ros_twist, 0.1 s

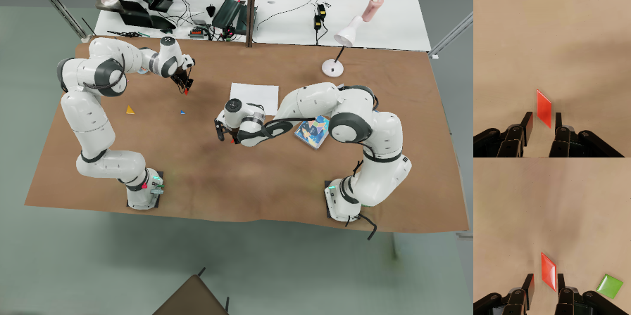R 268 58 41, 0 0 -100, 95 30 0, 30. L 588 383 42, 0 -1 -100, -25 -97 1, 31. Camera -209 18 1172, 31 2 -95, 6 -100 0

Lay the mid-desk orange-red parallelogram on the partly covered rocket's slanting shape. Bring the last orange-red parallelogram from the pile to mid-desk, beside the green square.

right_twist: {linear: {x: -0.005, y: 0.004, z: -0.001}, angular: {x: 0.00, y: 0.00, z: 0.00}}
right_gripper: {position: 0.031}
left_twist: {linear: {x: -0.011, y: -0.002, z: 0.002}, angular: {x: -0.04, y: 0.00, z: 0.00}}
left_gripper: {position: 0.031}
